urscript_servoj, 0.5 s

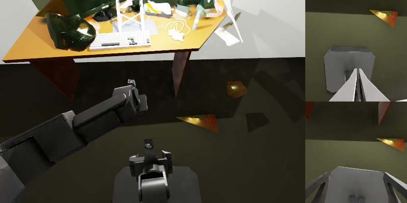R joints 7 5 75 -101 14 -68 60, 298 34 82, 62 7 -78, 11 -99 -1, 91. L joints 28 -22 -62 98 55 64 -67, 479 81 84, 13 -19 -97, 9 -98 20, 4. Torso joints 18. Base. Camera 218 24 624, 50 0 -87, -1 -100 0
servoj([0.1305, 0.0936, 1.3012, -1.7597, 0.2410, -1.1815, 1.0487]) # right
rq_move(22) # right
servoj([0.4942, -0.3795, -1.0736, 1.7159, 0.9531, 1.1187, -1.1780]) # left
rq_move(245) # left
set_torso([0.018])
set_base([0.000, 0.000, 0.0000])

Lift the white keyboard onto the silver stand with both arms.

rq_move(242) # left
set_base([0.024, 0.006, 0.0000])
